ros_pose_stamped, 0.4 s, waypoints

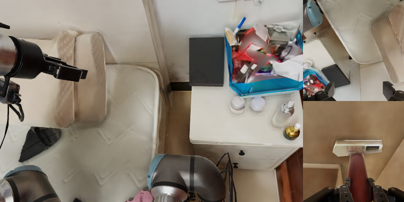R 337 50 119, 67 32 -67, -44 90 -1, 34. L 376 304 910, 49 -2 -87, 1 100 -2, 87. Camera 218 -119 1356, 32 38 -87, 50 -85 -19
right_pose: {position: {x: 0.3368, y: 0.0503, z: 0.1188}, orientation: {x: -0.209, y: 0.890, z: 0.087, w: 0.397}}
right_gripper: {position: 0.0342}
left_pose: {position: {x: 0.3764, y: 0.3043, z: 0.9101}, orientation: {x: 0.000, y: 0.967, z: -0.011, w: 0.255}}
left_gripper: {position: 0.0873}

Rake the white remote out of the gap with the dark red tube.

right_pose: {position: {x: 0.3306, y: 0.0490, z: 0.1208}, orientation: {x: -0.208, y: 0.888, z: 0.088, w: 0.400}}
right_gripper: {position: 0.0001}
